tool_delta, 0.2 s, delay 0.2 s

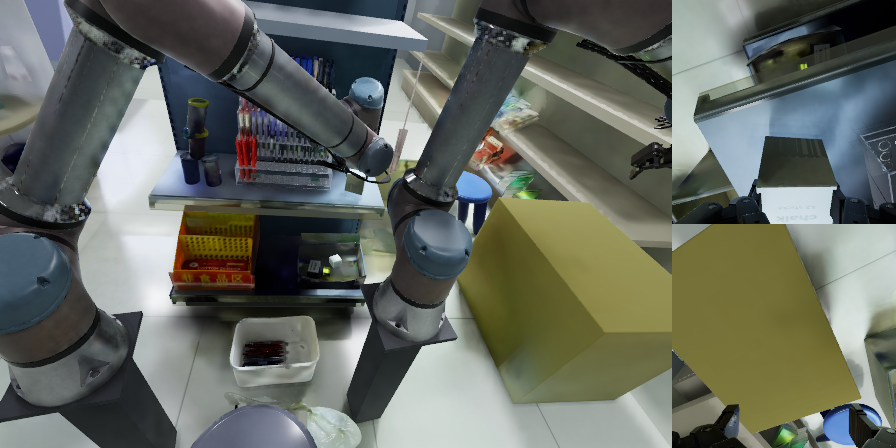R 802 314 642, 22 88 42, -91 3 41, 87. L 126 496 838, 10 91 39, -97 0 25, 53. Camera 566, 8 64 76, 99 -12 0

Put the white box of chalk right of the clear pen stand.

R500500500500500500501 L505500509501500501460
